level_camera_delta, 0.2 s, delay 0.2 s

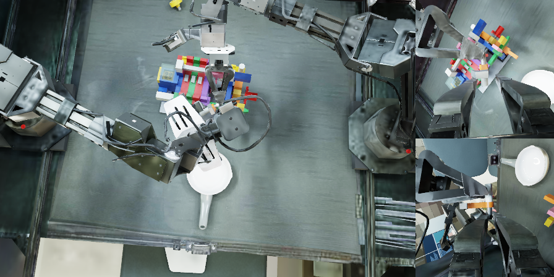R 25 759 264, -3 55 -84, 5 84 54, 5. L -4 767 231, 29 74 60, 48 43 -76, 25. Camera 1031, 0 97 23, 100 0 0

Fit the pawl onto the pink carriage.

R500501500500500500495 L500508507500499501501
